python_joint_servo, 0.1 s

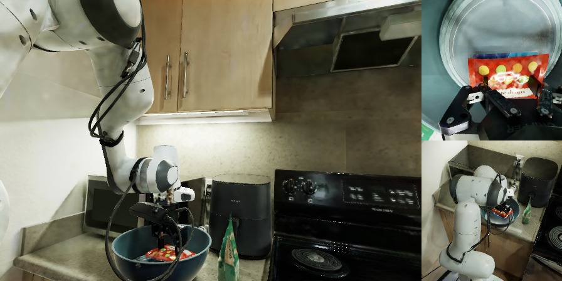R joints 11 18 -3 -129 -3 154 26, 570 71 74, 12 -3 -99, 23 97 0, 74. Camera -25 -293 387, 93 37 8, 37 -93 4
arm.servo_j([0.189, 0.321, -0.055, -2.249, -0.058, 2.692, 0.445])
arm.gripper.move(0.074)

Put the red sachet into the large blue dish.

arm.servo_j([0.189, 0.322, -0.060, -2.254, -0.065, 2.705, 0.447])
arm.gripper.move(0.077)
